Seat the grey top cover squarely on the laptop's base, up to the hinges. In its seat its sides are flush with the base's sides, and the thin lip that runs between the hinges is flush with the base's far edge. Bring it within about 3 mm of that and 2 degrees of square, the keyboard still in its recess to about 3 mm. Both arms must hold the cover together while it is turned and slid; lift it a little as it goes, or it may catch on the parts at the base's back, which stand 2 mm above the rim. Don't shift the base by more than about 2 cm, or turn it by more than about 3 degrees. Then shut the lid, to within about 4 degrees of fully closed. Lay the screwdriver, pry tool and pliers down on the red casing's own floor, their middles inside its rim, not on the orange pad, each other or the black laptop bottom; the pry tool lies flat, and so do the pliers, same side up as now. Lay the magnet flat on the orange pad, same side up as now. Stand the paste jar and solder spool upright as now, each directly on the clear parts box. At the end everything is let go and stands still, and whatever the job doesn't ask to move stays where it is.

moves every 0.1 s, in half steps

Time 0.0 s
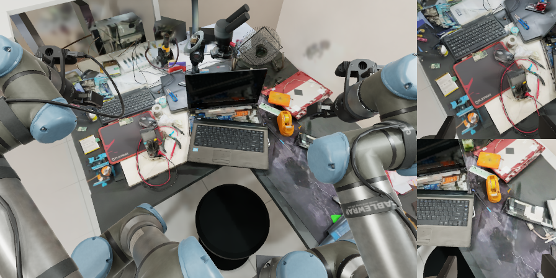C555 R586637368503588547600499495087 L414639377503589546600498497087

R496520515496488497460 L524520515497514504460
R491540529493476495460 L550538530495530507460
R485564546489460491460 L576562547491546511460
R482574553487454490472 L583568551489550511471
R481580557486450488488 L589574554488552514486
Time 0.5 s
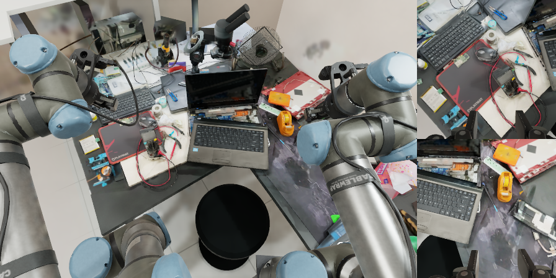C555 R583648376497591541598494520042 L427649385509592539595504470042

R483582558486450488495 L589574554488552514495
R483580556487450490500 L589574554490552513500
R483580558485450490500 L589574554490554513500
R481578557485450490500 L589572554490554513500
R483578558486450488500 L587570554488554516500
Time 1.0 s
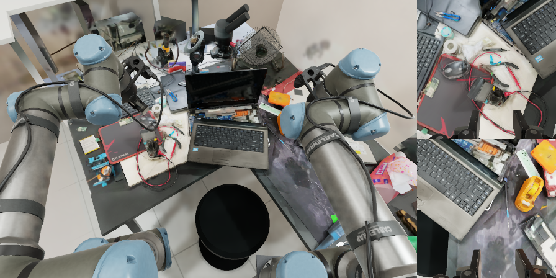C555 R579666388492596528582490557040 L447666397512596527574509434040

R483578558486450488500 L587570554490552515500
R483578558486450488500 L587570554490552513500
R481578559487450490500 L587572554490552513500
R481580557487450490500 L587570556488554514500
R484582550487450490500 L587574554488554514500
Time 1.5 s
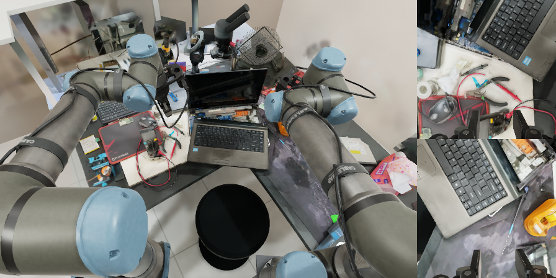C555 R575684401493599514553492584040 L467681409510599513540508409040

R487584544486450488500 L585574554490554513500
R492588533486450488500 L572590544490556515500
R493590527486450488500 L559600537490558515500
R496584515487456490500 L535606520488554514500
R497576508489460491500 L518600512489546511500
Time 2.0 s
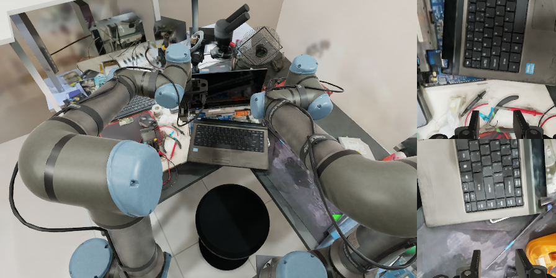C555 R574704407499600502518499598040 L480702417502600502498502400040

R498544504493478495500 L504562503495526507500
R500520502498490498500 L502528502498512504500
hold
hold
hold
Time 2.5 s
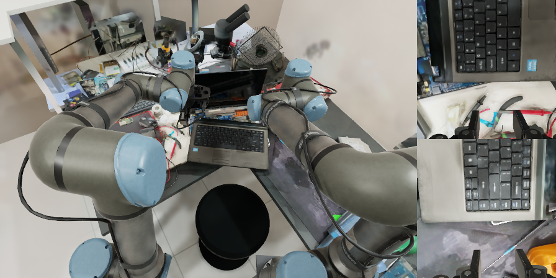C555 R573708407500600500511500599040 L480708417500600500489500401040

hold
R500528500 L500530500
R502558500 L498560500
R502590498 L498592500
R502598500 L498598500
R500594500 L498596500
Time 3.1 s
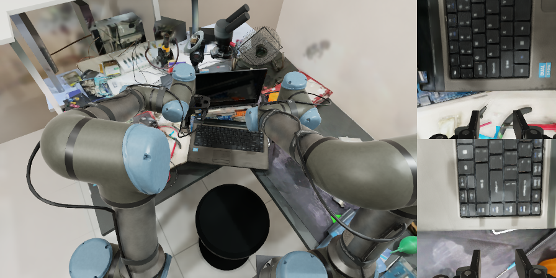C555 R574722407500600500511500599040 L480722418500600501489501401040

R500586500 L498590498
R502562498 L498564498
R502544498 L498546498
R500520500 L498520498
R500510500 L500512498
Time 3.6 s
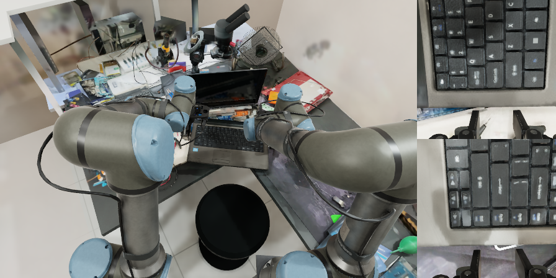C555 R574733407500600500511500599040 L480734418500600500489500401040

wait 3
R494502501 L504502498
R490504501 L508502497
R486502502 L512502499
R488502501 L512502499
R490500501 L508500501
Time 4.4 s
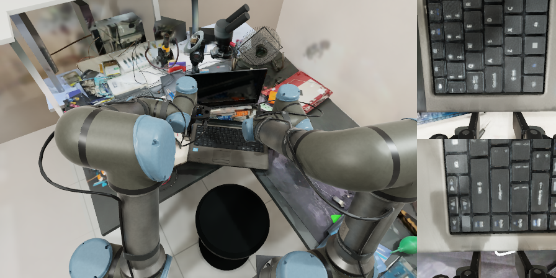C555 R573734407500600500511500599040 L481734417499600500489500401040

R490500501 L510500499
R490496499 L510498499
R492494499 L510494499
R492488499 L508488499
R490484503 L508484499
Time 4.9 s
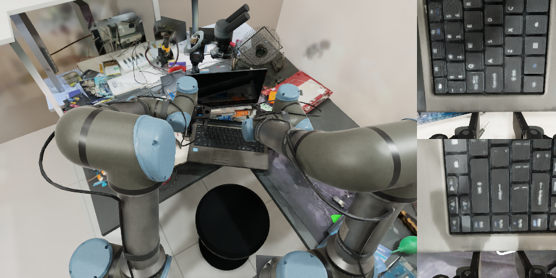C555 R573734407501600500511500599040 L481734417499600500489500401040

R490486503 L508484501
R490490503 L508490501
R490494503 L508494501
R490496503 L508494501
R490496503 L508494501
R490496503 L508494501
R490496503 L508496501
R490496503 L508496501
R490496503 L508494501
R490496503 L508494501
R490496503 L508494501
R490496503 L508496501
R490496503 L508496501
R491496529500492502500 L507496507500492498500
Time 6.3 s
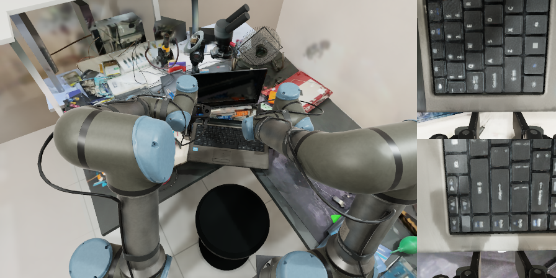C555 R573732407501600499511500599040 L481733417499600500490500401040

R491496558500486502500 L506496513500486498500
R490498586500478502500 L507496521500480498500
R489500594500478502500 L507498523502480498500
R488498598500476502500 L507498527502478498500
R486498598500476502500 L507498527502478498500
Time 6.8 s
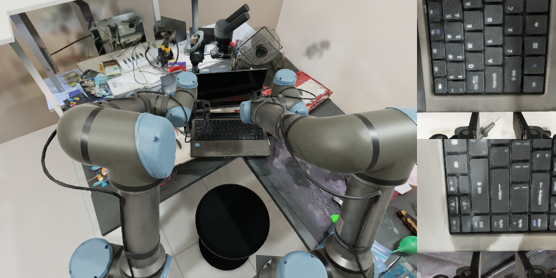C555 R573732426501600500495500600040 L481732422499600500505500400040

R484500585500482502500 L506498532500482496500
R483502573500486502500 L504500534500486498500
R484504548500494502500 L504502532500494498500
R486504534 L505504526
R487504512 L506500515
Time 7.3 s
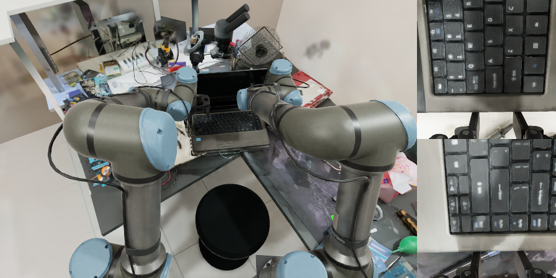C555 R571733439500600500488500599040 L480733428499600499513500401040

R491500505 L507498507
R490500499 L508496503
R490500499 L508498503
R490500499 L508498503
R490500499 L508498501
R490498499 L508496501
R490498499 L508496501
R490498499 L508496501
R490500499 L508496501
R490500499 L508496501
R490498499 L508496501
R490498499 L508496501
R490500501 L508498503
R490502501 L508500503
R490504501 L508502503
R490506501 L508504503
R492506501 L506504501
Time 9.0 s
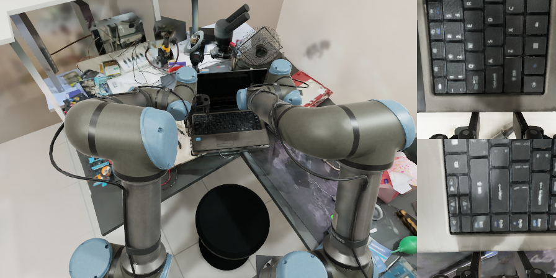C555 R571733440500600500488500599040 L480734429499600499513500401040

R496504500 L504502500
R498502500 L500500500
R500502500 L498500498
R506498501 L494496499
R512496501 L488494497
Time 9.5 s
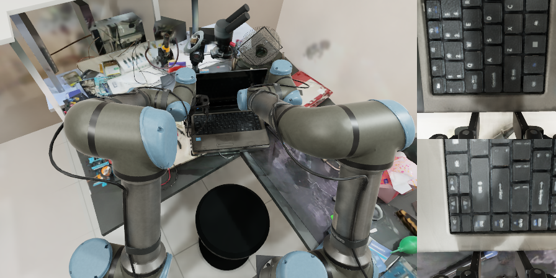C555 R572734440500600500488500599040 L480734428499600500513500401040

R510496501 L490492499
R504498502 L494496499
L500496500
hold
hold
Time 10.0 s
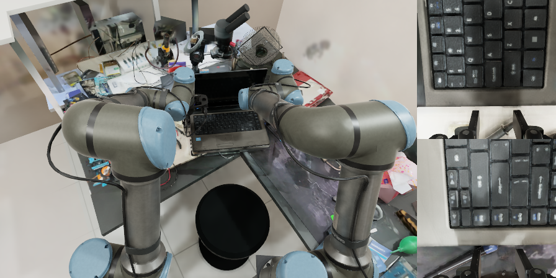C555 R573733440500600500488500599040 L479734428500600500513500401040

hold
hold
hold
R502464498500500500481 L500476500500500500474
R502428496500500500481 L500450500500500500474
R513396474500498500484 L511420505500500500477
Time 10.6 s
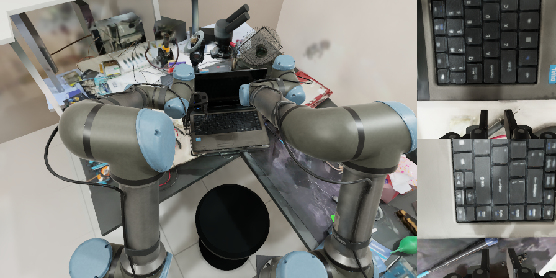C555 R573726439500600500488500599022 L479728428499600499513499401017

R525392457 L521408510502500500492
R543410424500494500500 L534402512
R551430407 L538404514
R559462388500494500500 L540406515
R563478386502494500500 L540406515
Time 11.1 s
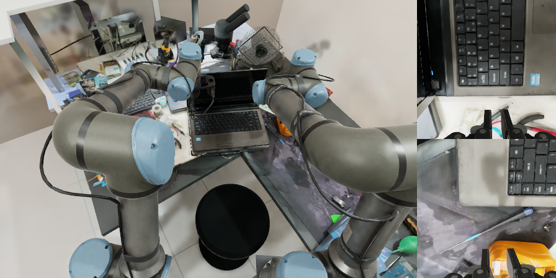C555 R583710421500600499484501599022 L486708430500600500513500401014

R565494383502494500500 L540406517
R565494385502494500500 L539406522
R563496386500494500500 L538408528
R565496385500494500500 L536412530
R565496383500494498500 L535416536
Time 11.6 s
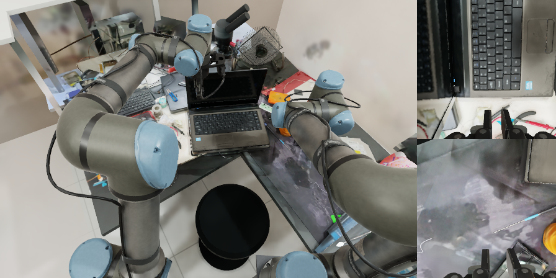C555 R597710394500600499479500598022 L494686436500600500513500401014

R565496383 L533416538
R563496384502494500500 L531418543
R563496384 L529418543
R563496384500494500500 L527432557
R563496384500494500500 L522444568
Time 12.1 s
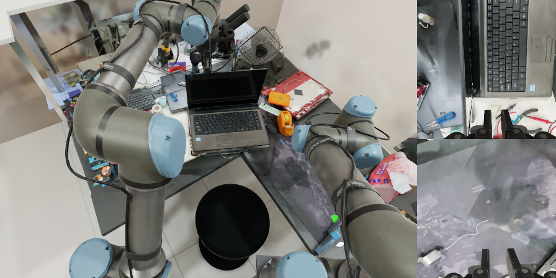C555 R611709368500600500475500597022 L500668446500600500513500401014

R565498383500494500500 L515472579
R564496381500494500500 L508490582
R563498384 L502520570
R562496382500494500500 L501536556
R563502384500494500500 L501552528
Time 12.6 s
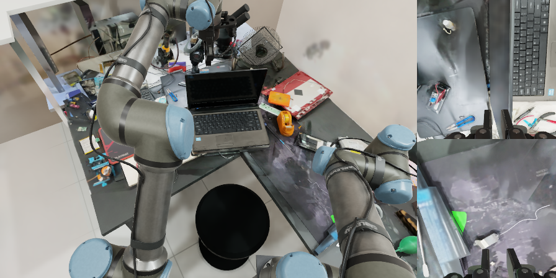C555 R626708342500600500471500596022 L502668461500600500513500401014

R562504382500494500500 L502554514
R561514384500494500500 L500556500
R563518384 L502548500
R556524397500494500500 L502528500
R551526405 L500512500
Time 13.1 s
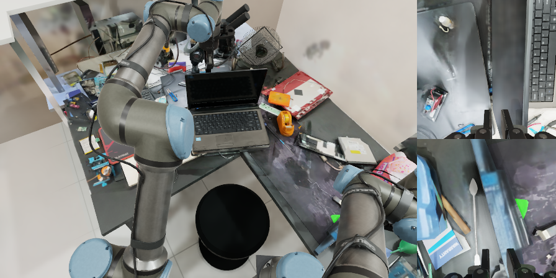C555 R639712317500600500467500594022 L502679462500600500513500401014

R528518444
R511510475
hold
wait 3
L504500485
L507500471
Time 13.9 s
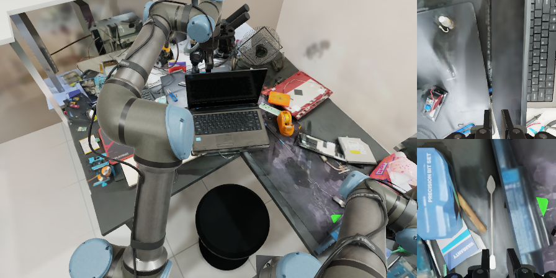C555 R641713312500600500466500594022 L502679460500600500513500401013

L510506436
L512512416
L513526394
L515534391
L515550389
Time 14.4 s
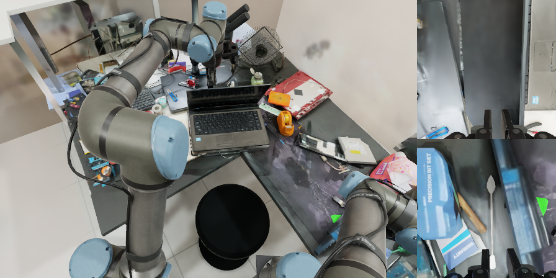C555 R641713312500600500466500594022 L505683440500600500513500401013

L513558394
L513570404
L511578410
L513588420
L511596424
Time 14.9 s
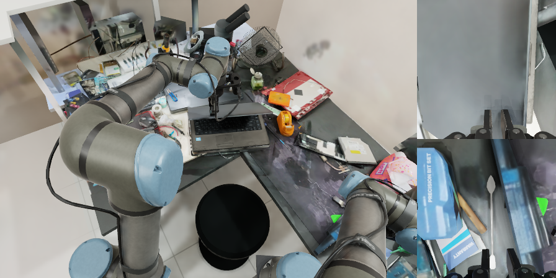C555 R641713312500600500466500594022 L507700420500600500513500401013

L509604439
L506608447
L505608461
L504612467
L502588482
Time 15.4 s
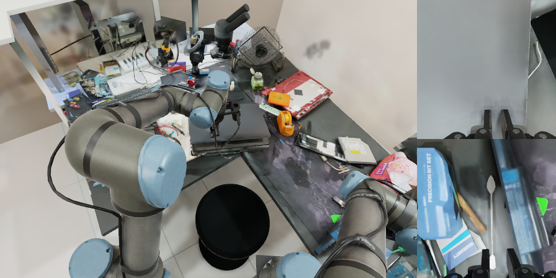C555 R641713312500600500466500594022 L508723410500600501513501401013

L501564490
L502530498
L502518498
L500506498
L500506498
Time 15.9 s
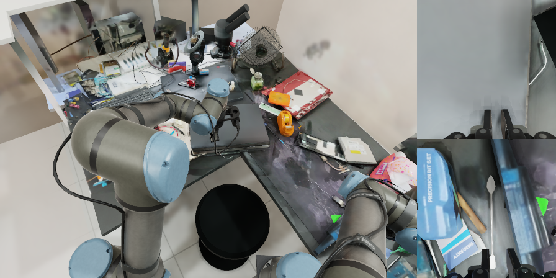C555 R641713312500600500466500594022 L509729409500600501513501401013

L500504498
L500504498
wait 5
L498466500500500498540
L498430502500500498540
L466410520505484493540
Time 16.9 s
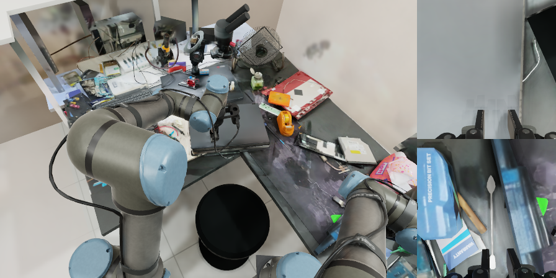C555 R641713312500600500466500594022 L508723409500600500513500401035

L436418538511470489534
L400448554516454482522
L392466559518450480509
L383484562518446480500
L383486562518446480500
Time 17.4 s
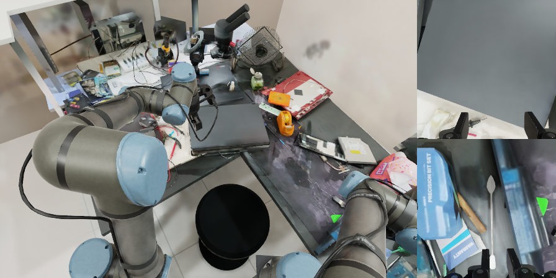C555 R641713312500600500466500594022 L486714421511598513547506412063

L382488560518448480500
L382488560517448478500
L382490560518448480500
L383492562518446480500
L383498562518446480500
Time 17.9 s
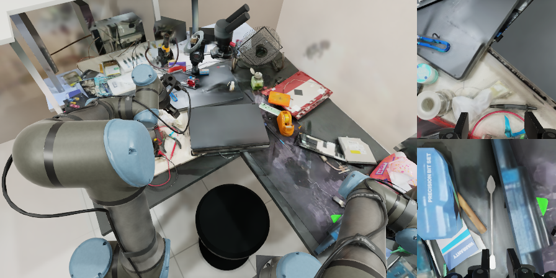C555 R641713312500600500466500594022 L460712434517593533580506440063

L381502563517446478500
L390508556516452480500
L401510550514456484500
L443508529509474491500
L473504513503488496500
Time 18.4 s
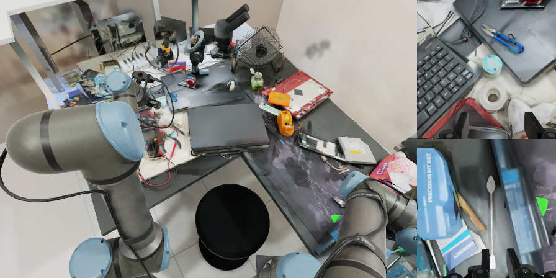C555 R641713312500600500466500594022 L440714445516587547595500468063

L498498500
hold
L498496502
L498496502
L498496502
L500496502
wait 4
R481520492 L503518510
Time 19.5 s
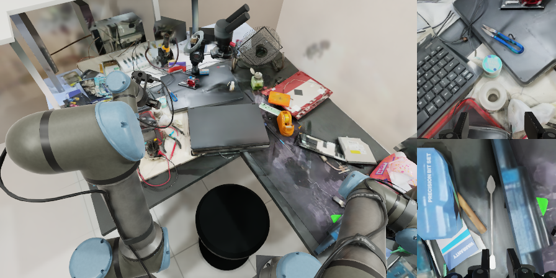C555 R641714312500600500466500594022 L440714445516587547595500468063

R462542482 L504536520500502500500
R445566474 L510562531
R443576475 L510570535
R460586483 L514570535
R479590490 L512564531
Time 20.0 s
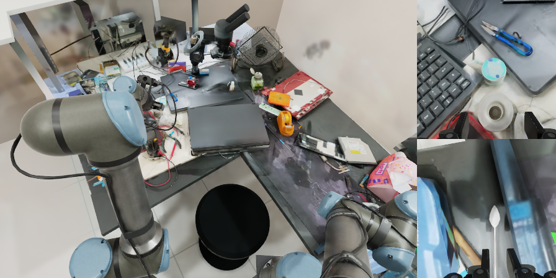C555 R631729308500600500466500594022 L442726452516587547595500468063

R496572497 L509550523
R498552498 L506540517
R500526500 L503522508
R500518500 L502512502
R500506500 L500506500
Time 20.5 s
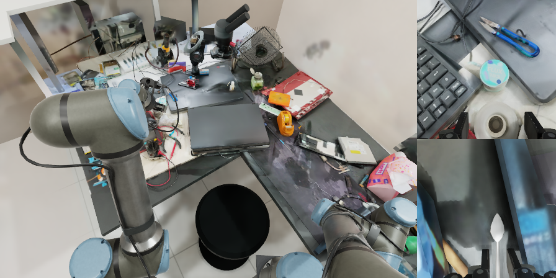C555 R631738307500600500466500594022 L443731455517587547595500468063

L500504500
L500504498
L500504498
L500504498
L500504498
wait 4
R500500500500500500478 L500500500500500500460
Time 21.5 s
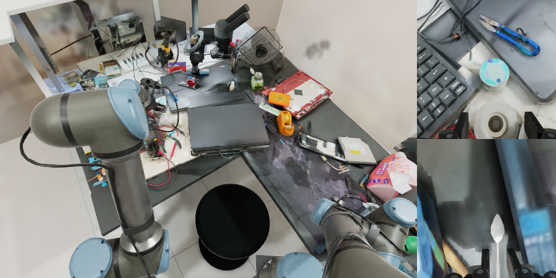C555 R631738307500600500466500594021 L443732455517587547595500468061

R500500500502500500478 L500500500500500500460
R500500500502500500480 L500500500500500500460
R500496500500500500491 L500502500500500500460
R500498500500500500491 L500502500500500500460
R498496500500500500491 L500500500500500500460
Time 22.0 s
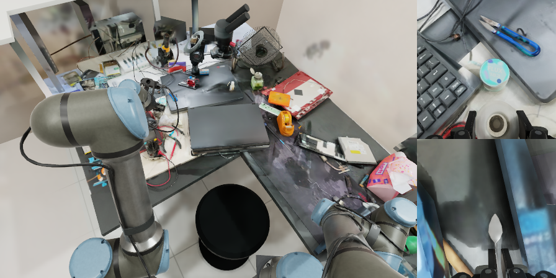C555 R631738307500600500466500594009 L443732455516587547595500468046

R500480500 L500480500
R500464500 L500460500
R500440502 L500432502
R500432500 L500414504
R500452502 L500438504
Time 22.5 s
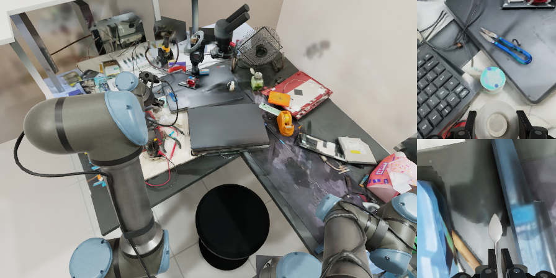C555 R630728307500600500466500594009 L443722454517587546595499468046

R500478502 L500468504
L500494504
L500494502
L500494502
L500494502
L500496502
L500496502
hold
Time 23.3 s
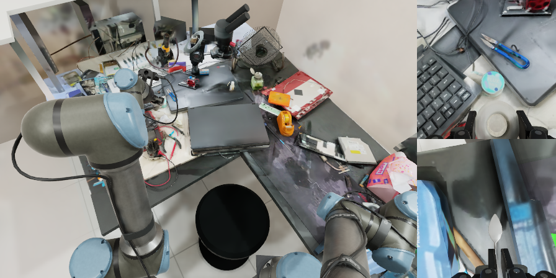C555 R630727307500600500466500594009 L443720455516587547595500468046

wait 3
R500486530500498500491 L476498505500496500490
R497472563502496502491 L453496512500492500490
R494456599504494502491 L424492519500486500490
R493454610504492503491 L414494522500484500490
R492456620504492502491 L406496523500482500490
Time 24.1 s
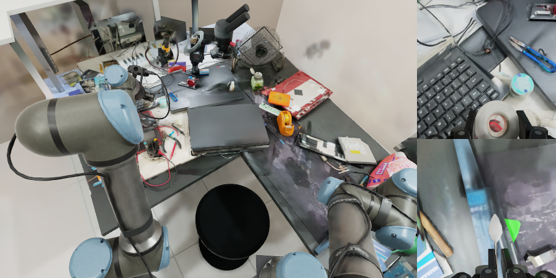C555 R630719325499600503463497593009 L430718458512586549597500475046

R494462622504492503491 L406498523500482500490
R493474624504494502491 L406496525498482500490
R493480626504492503491 L407498527498482500490
R491492628504492502491 L412498535498482500490
R493496628504492503491 L414500540500480500490
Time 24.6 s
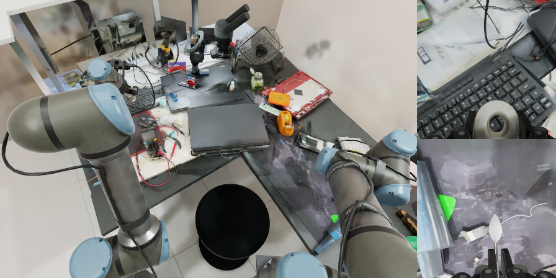C555 R628714353497600506457493590009 L410716465505587550599500489046

R493500628504494503491 L420502552500480500490
R493500628504494503491 L422504558500480500490
R491500630504494502491 L434508568498482498490
R491502630504492502491 L440508572498482498490
R493502628504492503491 L449512579498482498490
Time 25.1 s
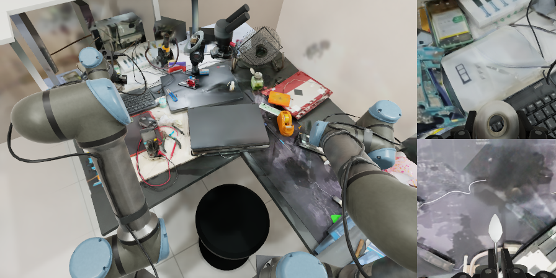C555 R626714382494599509453489587009 L394715480498587550600500504046

R493502628504492503491 L451512580500480500490
R493500628504494503491 L456514584500482500490
R491502630504494502491 L460514585500482500490
R493502628504492502491 L463522579498484500490
R491502628504492502491 L466532573498484500490
